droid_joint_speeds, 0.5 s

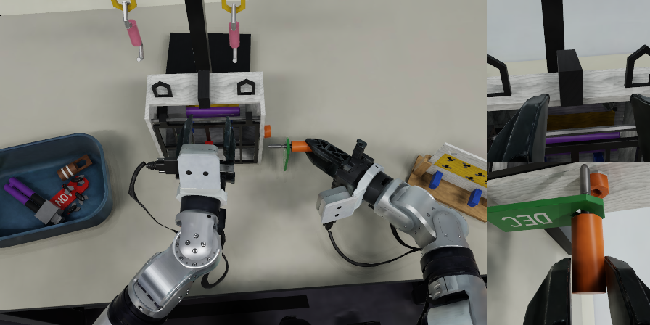R joints -29 -39 12 34 -44 -48 1, 363 -121 90, 70 70 -17, 25 -2 97, 17. L joints -29 15 -33 -26 -24 33 43, 360 33 189, 99 -13 3, -13 -99 -5, 43. Camera 64 3 709, 41 -2 -91, -6 -100 0

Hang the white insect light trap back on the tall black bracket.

[0.00, 0.00, 0.00, 0.00, 0.00, 0.00, 0.00, 1.00, -0.18, -0.21, 0.14, 0.10, -0.09, 0.28, 0.21, 0.45]
